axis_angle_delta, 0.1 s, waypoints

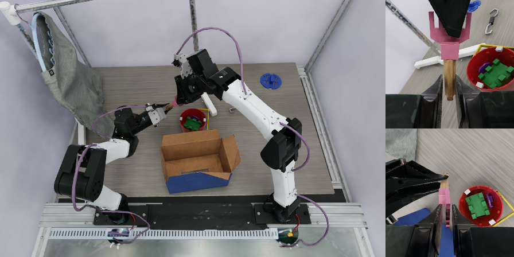R 370 72 241, 37 65 -67, 68 -68 -27, 13. L 374 121 186, 57 -82 1, -71 -49 -51, 14. Camera -175 17 950, 51 1 -86, -1 -100 -2

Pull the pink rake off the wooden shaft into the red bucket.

right position: -0.1 0.1 0.0; rotation: 0.94 -0.25 -0.22 0.3; gripper: 0.0
left position: 0.0 0.0 0.0; rotation: -0.28 0.24 0.93 0.8; gripper: 0.0
